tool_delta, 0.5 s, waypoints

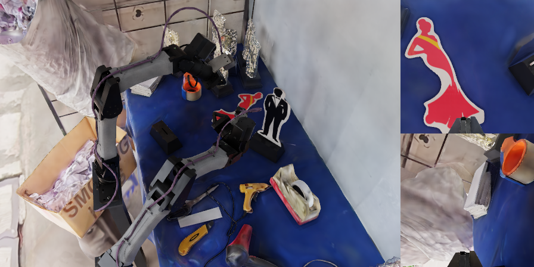R 58 924 824, -43 11 90, 43 90 10, 0. L 82 828 901, 66 70 28, 36 3 -93, 0. Camera 1101, 0 78 62, 100 0 0

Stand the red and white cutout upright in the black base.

R510467491504500491500 L500500500
